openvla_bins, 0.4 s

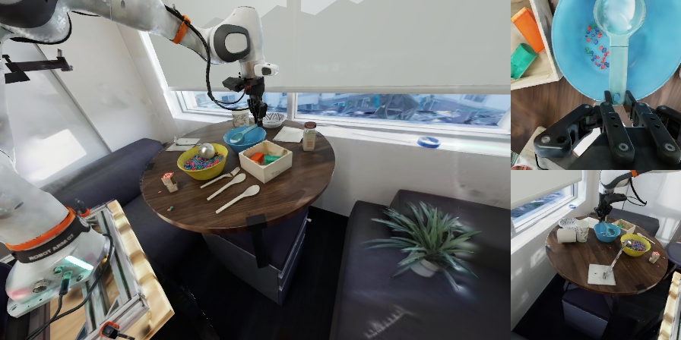R 13 -194 703, 12 80 59, -43 -49 76, 22. Camera 373, -10 -79 -60

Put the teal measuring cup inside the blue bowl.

129 136 134 128 127 128 0
